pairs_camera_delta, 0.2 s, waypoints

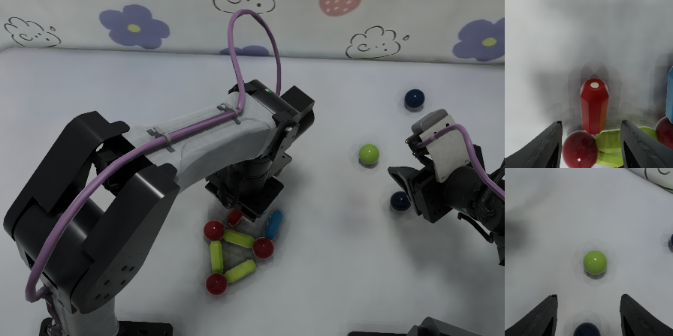R 230 -5 634, -39 -32 86, 82 -54 17, 43. L -24 64 704, -15 52 84, 80 56 -20, 40. Camera 721, -2 -33 -94

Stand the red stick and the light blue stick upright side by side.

R: position x=+0 y=+0 z=+0 grip=+1 | L: position x=+2 y=+1 z=+11 rotation rx=+0.4 ry=+0.3 rz=-0.2 grip=+1
